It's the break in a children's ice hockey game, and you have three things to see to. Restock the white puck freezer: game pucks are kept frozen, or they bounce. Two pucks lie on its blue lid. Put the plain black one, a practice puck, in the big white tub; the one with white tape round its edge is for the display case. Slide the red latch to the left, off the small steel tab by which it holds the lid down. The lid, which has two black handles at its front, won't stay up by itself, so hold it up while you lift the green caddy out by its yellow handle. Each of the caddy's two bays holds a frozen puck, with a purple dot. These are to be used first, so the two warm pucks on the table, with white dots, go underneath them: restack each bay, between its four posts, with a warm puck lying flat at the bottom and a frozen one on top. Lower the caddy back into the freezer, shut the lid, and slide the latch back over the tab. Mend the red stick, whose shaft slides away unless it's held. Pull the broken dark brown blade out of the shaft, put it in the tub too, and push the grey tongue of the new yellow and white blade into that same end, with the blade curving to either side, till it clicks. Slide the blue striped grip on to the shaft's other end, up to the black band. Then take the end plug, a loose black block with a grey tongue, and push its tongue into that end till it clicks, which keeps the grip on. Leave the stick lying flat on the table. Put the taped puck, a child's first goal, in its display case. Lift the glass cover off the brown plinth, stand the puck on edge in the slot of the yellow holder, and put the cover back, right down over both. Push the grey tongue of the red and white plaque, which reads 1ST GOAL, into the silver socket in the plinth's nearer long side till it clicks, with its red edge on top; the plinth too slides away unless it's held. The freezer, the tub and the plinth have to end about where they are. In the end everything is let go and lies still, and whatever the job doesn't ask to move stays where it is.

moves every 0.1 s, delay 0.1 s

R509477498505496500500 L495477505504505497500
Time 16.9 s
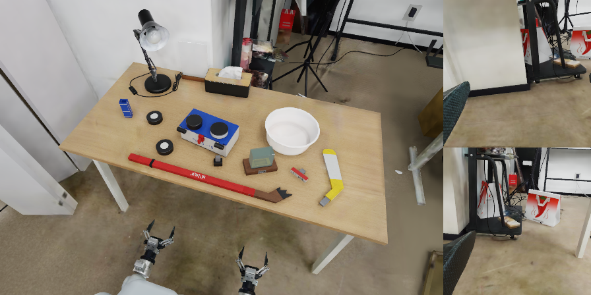C552 R536806347527500596596493473100e496806187 L432807379531502595595509469099e377806223

R519455497510491501500 L490455509507510494500
R526441496511490499500e560494492 L485440513510511494500e447498531
R525441495510491499500e562491493 L486440512509511494500e446496534
R519440496509491499500 L489441510508511496500
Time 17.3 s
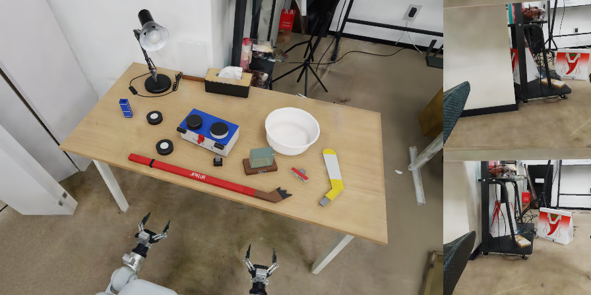C552 R544786346514488598599499486100e509806186 L428787383545489589589503455099e365806231

R518440497508491499500 L490440509507510496500
R516439498505492498500 L491439508506510497500
R514439498504493498500 L491439507505509498500
R509437498503493499500 L492439505503508499500
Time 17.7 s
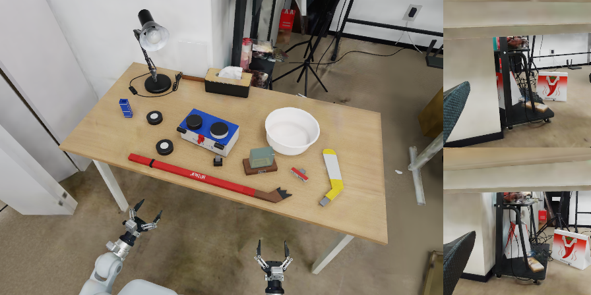C552 R550760345501480598600501499100e529804190 L424762386557481580581501442099e352806246

R509438498501493499500 L494439504502508500500
R506435498500493498500 L496438502502507501500
R506435498500494497500 L496438502502506501500
R503436501499494497500 L496438502501506501500
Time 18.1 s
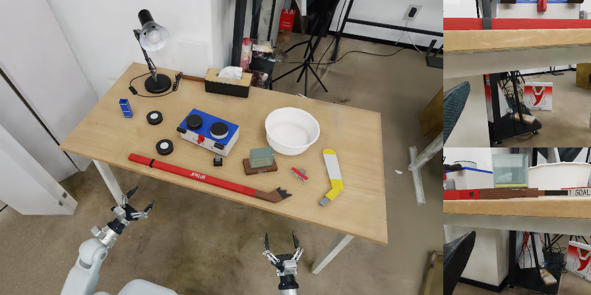C552 R552738344491481598600500509100e545801197 L423742387565481574575501434099e344803261

R503438504499494498500 L495438503501506502500
R495441513498495498500e565450522 L495440509499506503500e459456553
R489446521497497499500e566432517 L496441515498506504500e453438550
R481464525496498498500 L498457522497504506500
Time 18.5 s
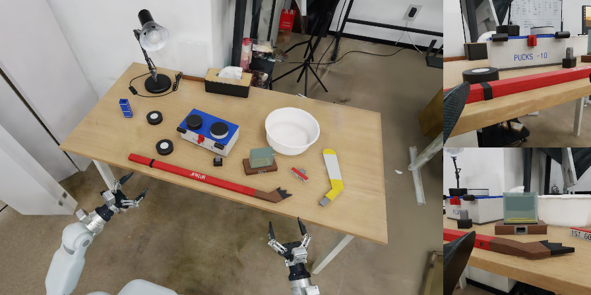C552 R549715349483485597599500517100e567787208 L423718389573486566567502426099e332790280

R480479525496500498500 L498468526496503506500
R478487527495500499500 L500475527494503506500e474431525
R484491518497499499500e520455507 L499482520496502504500e480444512
R485496519497500499500e515454506 L501492525496501506500
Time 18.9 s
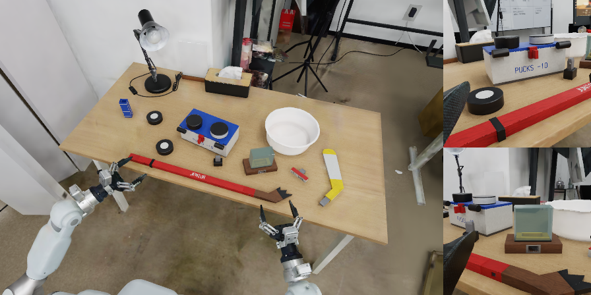C552 R541708358482489598598499518100e582763214 L424706398577495563564503423099e321765293

R482499525497502500500 L505497531493502508500
R475499528496501499500 L505493536493502509500
R482501520496500499500 L500494527495501506500
R485500520497501499500 L500496528495500506500
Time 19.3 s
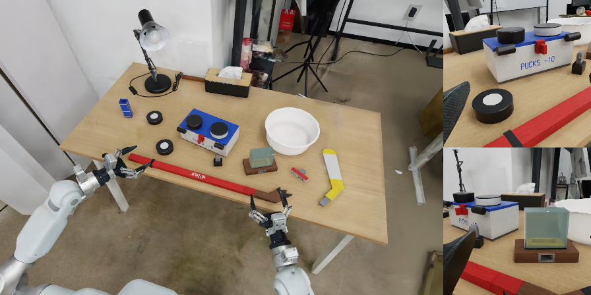C552 R533707367483494598599500517100e587741219 L426704408579509560560503420099e319741299

R482499525497502500500 L505499532493501507500
R476501528496501499500 L506497537493501509500
R484502520497501499500 L501499529495500506500
R485500521497502499500 L497499516497499502500
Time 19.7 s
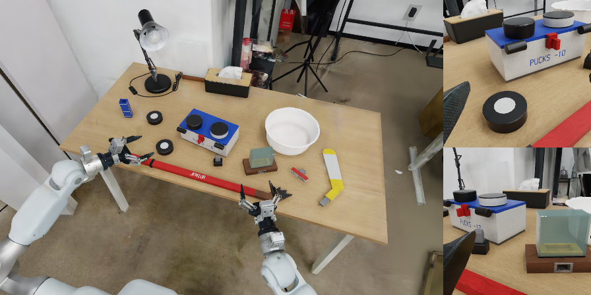C552 R526706376485498599599501515100e586718227 L430703419579522557558503419099e322723304

R481498525496502499500 L497502506
R476497528496501498500 L499501501
R485498520 Le501492496
R485498520498501499500 Le501490496
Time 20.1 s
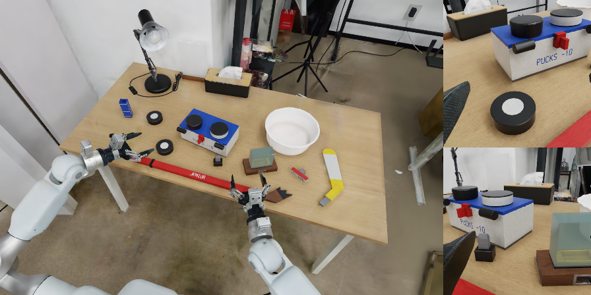C552 R518705386487502599599500513100e581701238 L429704421579523557559501419099e323719305

R481498525497502500500
R475496529497501499500
R484498521
R485497521498501500500
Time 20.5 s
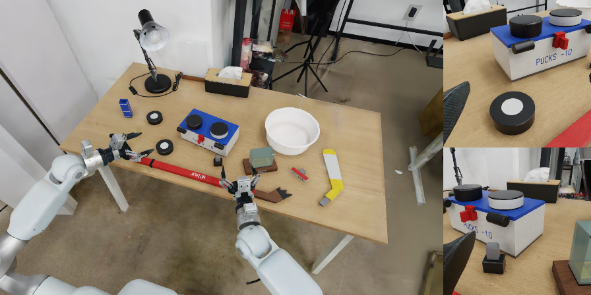C552 R510705395488506599599500512100e574690249 L429704421579523557559501419099e323717304

R481497525496502500500 Le501490495
R475495528496502499500 Le502488495
R485496520
R485497521498501500500
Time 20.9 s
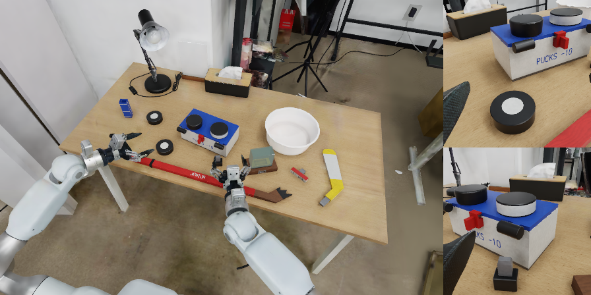C552 R502704404490511599600500510100e566683260 L429704421579523558559502419099e323715303

R481498525497502500500
R475496529497501499500
R484497521 Le502489495
R486497521498501500500 Le503487495
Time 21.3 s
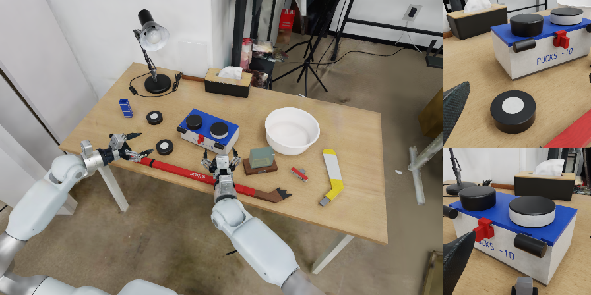C552 R494703413492515599600500508100e558678270 L429704421579522557559501419099e324714303

R481498525496502500500
R475496529497502500500
R484495521
R485497521498501500500
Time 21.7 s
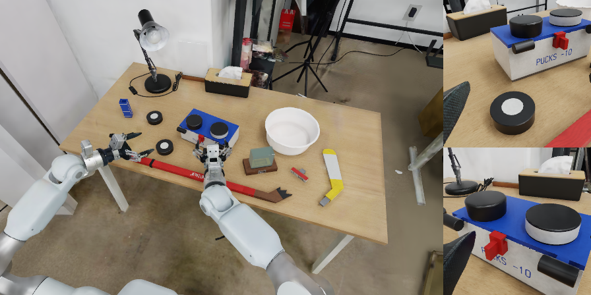C552 R486702422493519598600500507100e549676280 L429704421579523558559501419099e324711302

R481497525496501499500 Le503488495
R477496528496501499500 Le503487495
R485495521e487508524
R489496518499502501500e492511523
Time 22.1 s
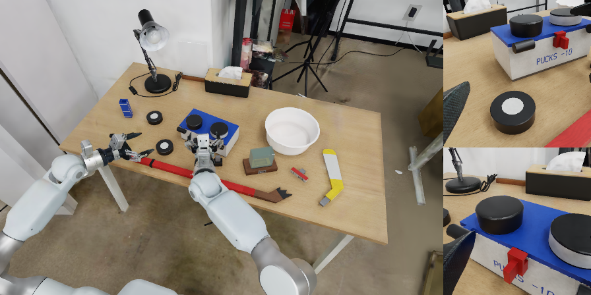C552 R479702431495523597600499505100e541676288 L429704421579523558559502419099e325709301

R488499516498502501500
R486498514
R491497512499500500500 Le503489496
R494499510e497510514 Le504488495
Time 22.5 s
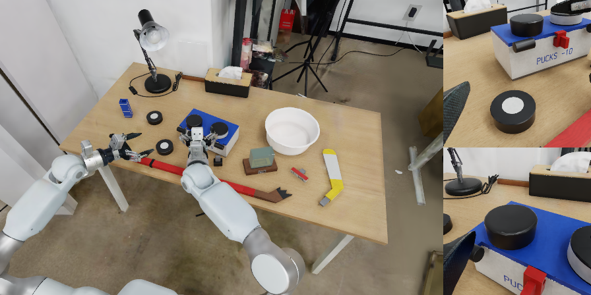C552 R474701437496526597600499504100e537678295 L429704421579522557559501419099e325709301

R494499508499501500500e499511514
R494501507
R494499507
R496500506499500500500
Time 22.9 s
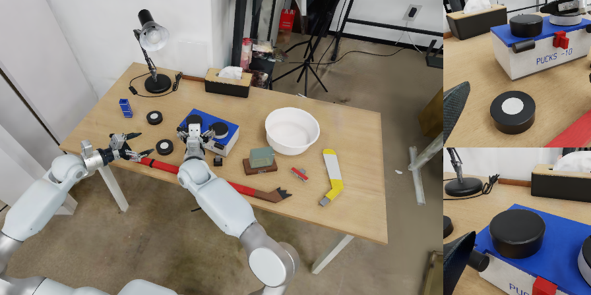C552 R472701440497526596600499503100e536681299 L429704421579523558559501419099e325706300

R495500506 Le503491497
R496499505e499508509 Le504490496
R498500502e502508507
hold
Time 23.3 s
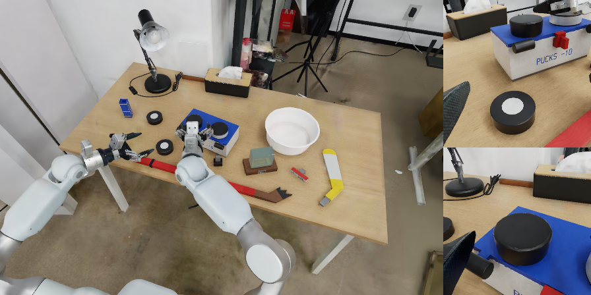C552 R470701441497527596600499504100e534682301 L429704421579523558559502419099e326705299

hold
hold
hold
hold
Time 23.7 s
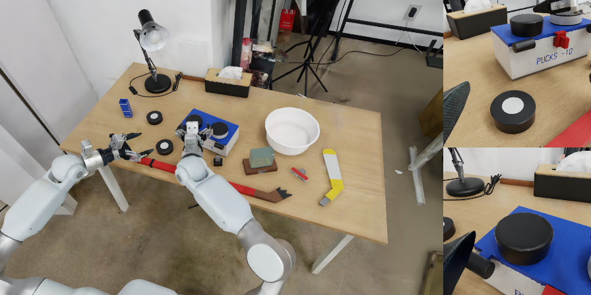C552 R471701441497527596600499504100e535683301 L429704421579523558559501419099e326704299

hold
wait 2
R497508508499502500487
R494514515499503500487
R491517516499502500490
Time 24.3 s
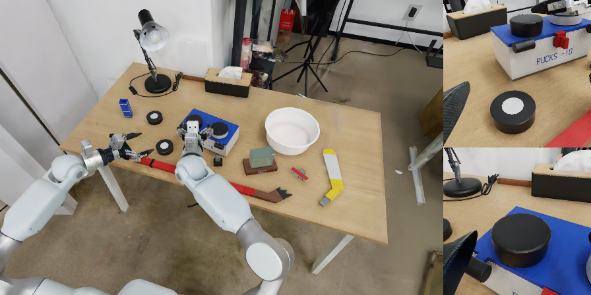C552 R469703444499528596600499502090e533684303 L429704421579523558559501419099e326704299

R495513514
R499507509500502500500e497512512
R499506508e500513511
R496506507
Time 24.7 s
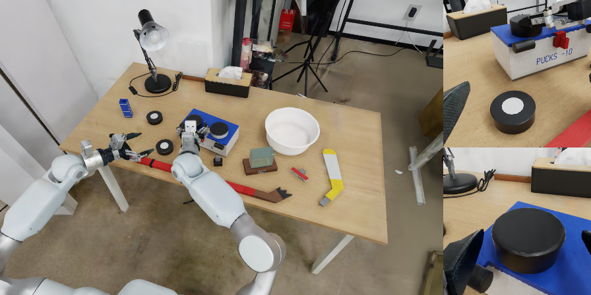C552 R469707448501528596600499499087e530687308 L429704421579523558559501419099e326704299

R497505507
R497504507
R498504507
R499505507e501511508
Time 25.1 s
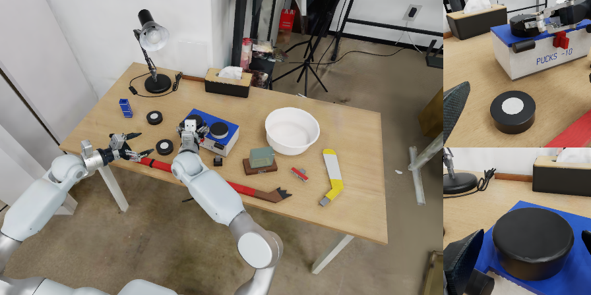C552 R468708451501528596600500499087e529690311 L429704421579523558559501419099e326704299

R499505506e502513508
R498504503500499500460
R499500501500500500460
R499499500500500500460
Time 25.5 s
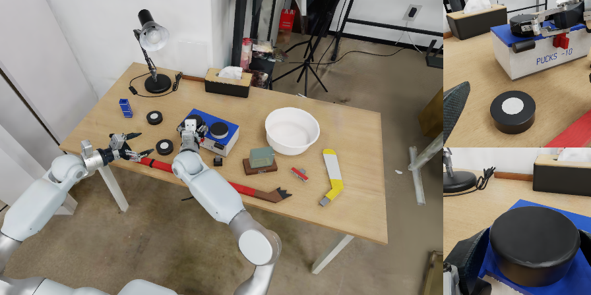C552 R469710452501528596600499499070e529693312 L429704421579523558559501419099e326704299

R499499500500500500460
R498500500500500500460
R498500500500500500460
hold
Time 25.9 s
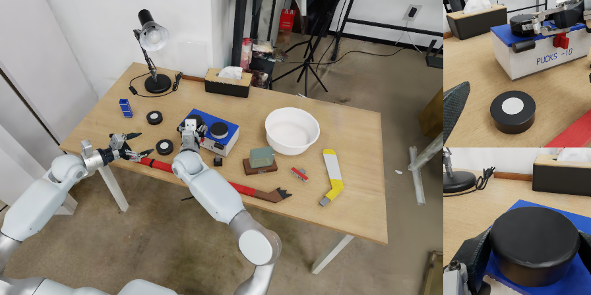C552 R468710452501528596600499499070e529692312 L429704421579523558559501419099e326704299

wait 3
R503485498
R507471497
R510459497
R509472499
R520487499500502501490
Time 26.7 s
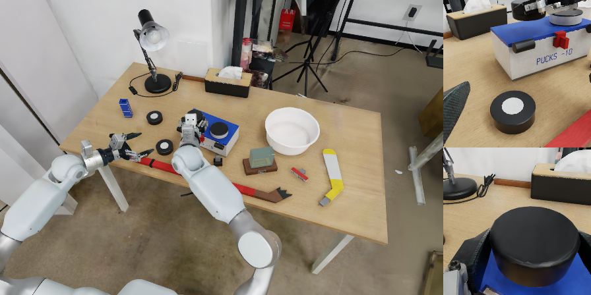C552 R471699451501528596600499499070e530690310 L429704421579523558559501419099e326704299

R531497498e520505496
R541495497499503500490e524505493 Le503493498
R526498498 Le503493498
R522500498
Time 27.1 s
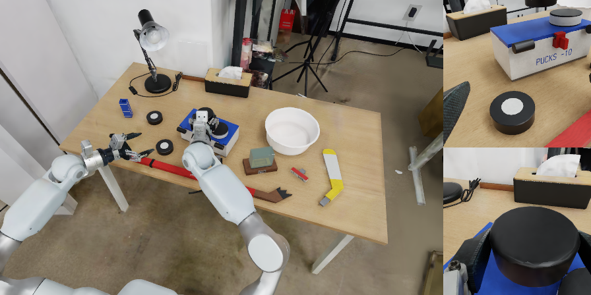C552 R483698451504530595600499496070e536690308 L429704421579522557559501419099e327703298

R529502498499501500490
R542501498499503501490
R528502498
R526503498499502500490
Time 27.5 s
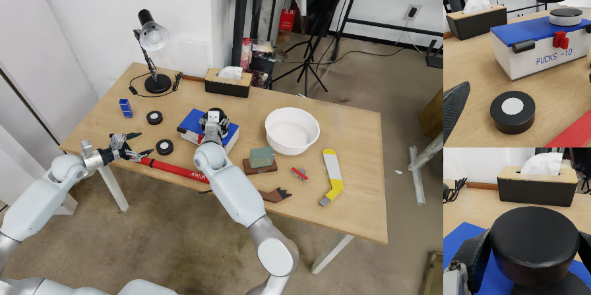C552 R495698450506531595600500494070e542691305 L429704421579523558559501419099e327703298

R530504498498502499490
R540503498499503500490
R529500499
R526501498499502500490 L515499502e509486504
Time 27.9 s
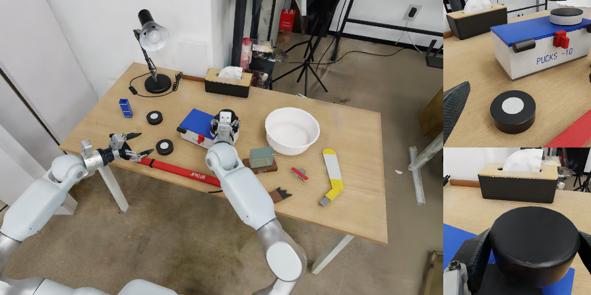C552 R507699449509532594600500491070e547692302 L429704421579523558559501419099e328701299

R530503498 L530499505e516477510
R541502498499503500490 L538503505
R530501498e508496490 L526505504499501502500
R526501498499502500490e506494490 L526504504
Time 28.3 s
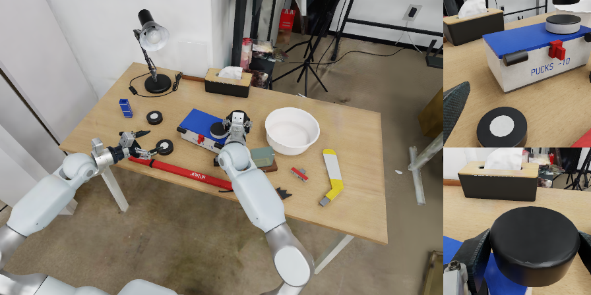C552 R518700448511534593599500488070e552692299 L440703422579523557558502419099e333694302

R533500497 L531500506
R542502497499503500490 L537501506
R531502498499503500490 L525502504
R527501499 L525502505499500501500
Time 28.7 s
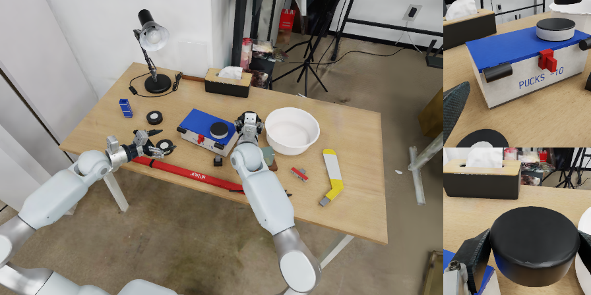C552 R530701447514535593599499485070e555692295 L453703424579524557558502418099e341688307

R532502498499502500490e505496490 L530500507
R544502497499504501490e506495489 L538500506e522489519
R530499498 L524501506e514496514
R530500498500502500490 L525501505499500501500
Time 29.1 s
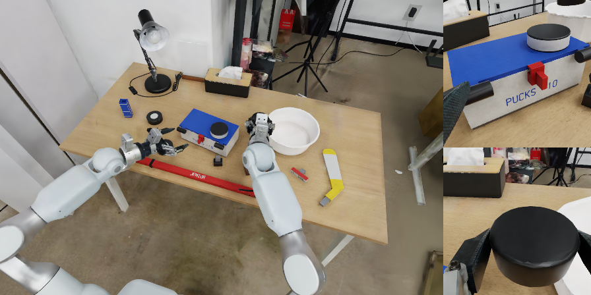C552 R542701447516536592599500483070e557691292 L465703426579524556558502418099e348683313

R533502498499502500490 L530500507
R542502497499504500490 L538500506
R530502498e501495494 L524501506
R527505500499502500490e499495496 L524500506500499501500
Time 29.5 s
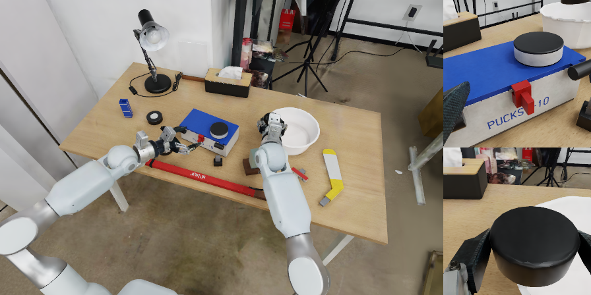C552 R554702446518537591598500480070e559692291 L477703428578526557558502419099e358679318

R532505501498502500490 L530499508
R539507502498503500490 L538500506499501501500e527496518
R530506502 L524501506e516500514
R523515508497502501490 L508499505
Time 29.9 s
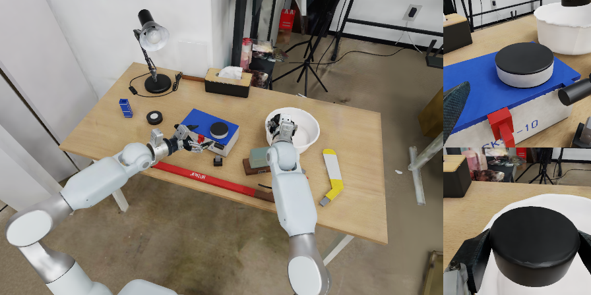C552 R565705447521539590598499478070e557692293 L488702430578527556558502418099e364677322

R519523515495501501490e487503517 L500500502
R520528520495501501490e483505523
R517518512497501500490
R515518512497501500490
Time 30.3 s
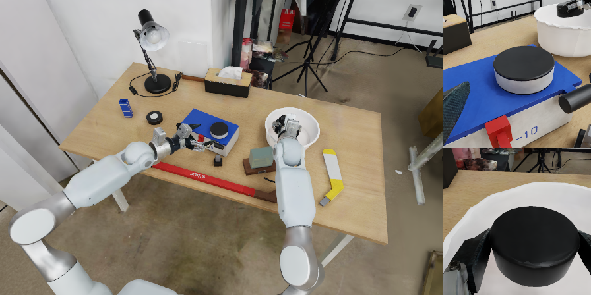C552 R570713453520545587597499478070e554694298 L488702430578527556558502419099e365678323

R512520516496501501490
R511524518496501501490
R512519514497501501490
R510510508
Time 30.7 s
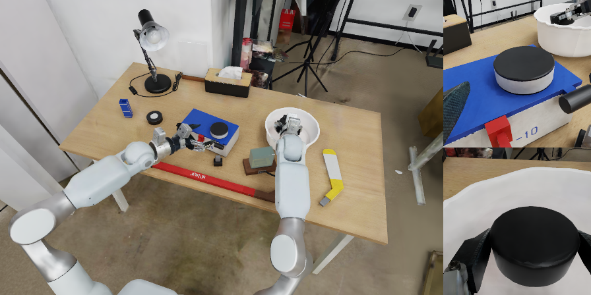C552 R573721459520549585598500478070e549698305 L488702430578527556558502419099e365678323

R507509505e491503508
R505511504e493501505
R505511503498500499490
R504508502
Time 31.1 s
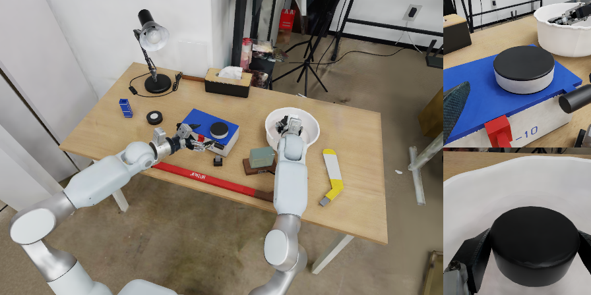C552 R575725461519550584597500478070e546700309 L488702430578527556558502419099e365678323

R504507502
R504507502
R503508503
R502508503
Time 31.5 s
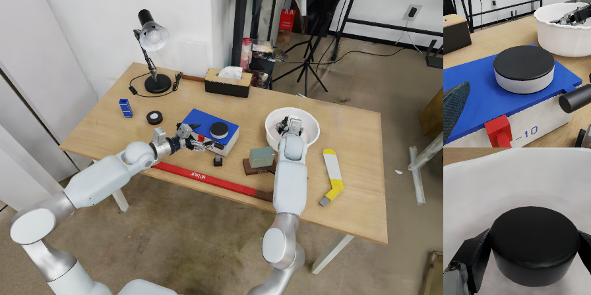C552 R576728462520551584597500477070e546702310 L488702430578527556558502419099e365678323

R501505502
R501502501499501500517
R501500500499501500517
R501500500500500500515
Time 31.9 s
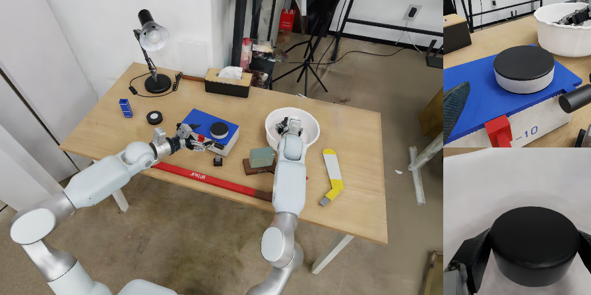C552 R575728462520551583597500477081e545703311 L488702430578527556558502419099e365678323

R502501499500500500505
R502501499
hold
hold
